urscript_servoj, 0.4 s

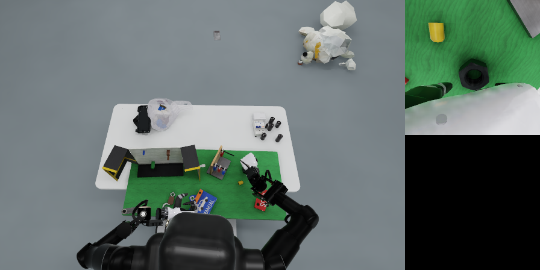R joints 58 -40 2 81 -114 19 -23, 474 -274 81, 0 0 -100, 91 43 0, 59, tips -57 103 188, -61 181 203, -63 120 151, -83 124 141, -103 129 132. L joints -4 26 -48 -116 -111 38 -19, 275 40 166, 83 -26 -49, -48 -78 -40, 41, tips 35 107 188, 38 184 198, 43 126 147, 64 131 139, 85 135 132. Camera 34 -18 1286, 47 1 -88, 4 -100 1
servoj([1.0088, -0.7064, 0.0366, 1.4104, -1.9851, 0.3323, -0.4013]) # right
rq_move(91) # right
set_thumb([-0.057, 0.103, 0.188]) # right
set_index([-0.061, 0.181, 0.203]) # right
set_middle([-0.063, 0.120, 0.151]) # right
set_ring([-0.083, 0.124, 0.141]) # right
set_little([-0.103, 0.129, 0.132]) # right
servoj([-0.0625, 0.4577, -0.8395, -2.0254, -1.9321, 0.6547, -0.3334]) # left
rq_move(140) # left
set_thumb([0.035, 0.107, 0.188]) # left
set_index([0.038, 0.184, 0.198]) # left
set_middle([0.043, 0.126, 0.147]) # left
set_ring([0.064, 0.131, 0.139]) # left
set_little([0.085, 0.135, 0.132]) # left

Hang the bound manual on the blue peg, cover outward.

rq_move(92) # right
set_index([-0.061, 0.180, 0.203]) # right
servoj([-0.1477, 0.3043, -0.7642, -1.8494, -2.3369, 0.4282, -0.5345]) # left
rq_move(148) # left
set_index([0.038, 0.185, 0.198]) # left
set_middle([0.043, 0.126, 0.146]) # left
